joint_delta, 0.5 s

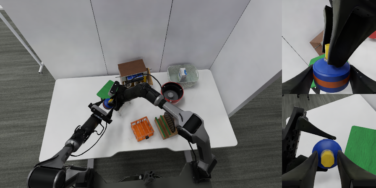R joints 45 120 -112 33 50 -39, 330 152 251, 13 75 -65, 95 -28 -13, 32. L joints -7 73 -23 35 -36 3, 328 174 221, 83 -49 -25, -55 -71 -43, 58. Camera -97 25 1035, 51 -4 -86, -6 -100 0

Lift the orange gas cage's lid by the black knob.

R476403566479534524505 L502503499501502498460
